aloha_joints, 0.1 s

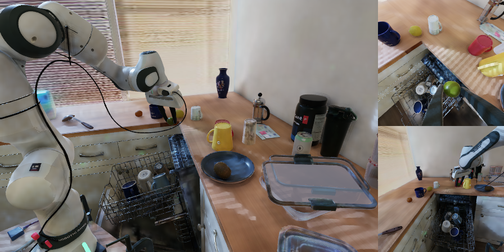R joints -40 -10 42 -133 5 143 45, 570 20 133, 29 -3 -96, -2 -100 2, 42. Camera -174 -577 517, 76 50 -40, 53 -84 -4
[-0.700, -0.179, 0.735, -2.318, 0.090, 2.505, 0.782, 0.53]

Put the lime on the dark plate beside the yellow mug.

[-0.716, -0.193, 0.697, -2.344, 0.099, 2.510, 0.754, 0.45]
